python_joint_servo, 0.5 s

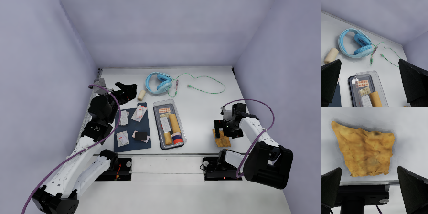R joints -15 67 33 -48 -2 -17, 151 -350 40, 15 -1 -99, 3 -100 2, 96. L joints -21 43 40 3 -11 -39, 304 200 320, 98 -17 -1, -13 -77 62, 96. Camera -114 37 846, 51 0 -86, 0 -100 0
right.servo_j([-0.267, 1.172, 0.584, -0.831, -0.032, -0.296])
right.gripper.move(0.096)
left.servo_j([-0.367, 0.751, 0.694, 0.055, -0.188, -0.674])
left.gripper.move(0.096)

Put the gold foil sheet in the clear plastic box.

right.servo_j([-0.267, 1.170, 0.578, -0.824, -0.051, -0.303])
